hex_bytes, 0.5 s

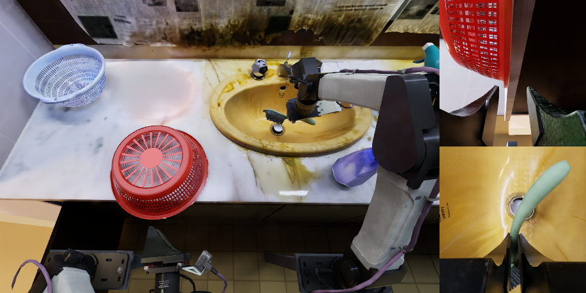R 260 578 423, 30 89 33, 12 31 -94, 8. L -169 559 34, -8 4 100, 8 100 -4, 35. Camera 558, 0 89 46, 100 0 0

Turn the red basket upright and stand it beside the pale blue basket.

800800800800800800FFF8097DE9807FA8037FACD8
